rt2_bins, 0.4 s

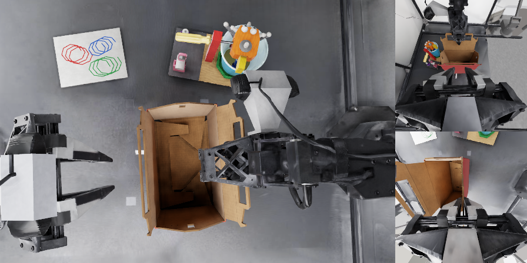R -12 -107 255, -2 22 -98, 6 -97 -22, 2. L -26 78 364, 4 -74 -68, -100 -6 1, 29. Camera 1 -9 867, 6 -7 -100, -2 -100 7

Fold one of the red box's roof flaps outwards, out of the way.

0 129 120 123 173 130 128 255 128 128 128 128 128 127 121
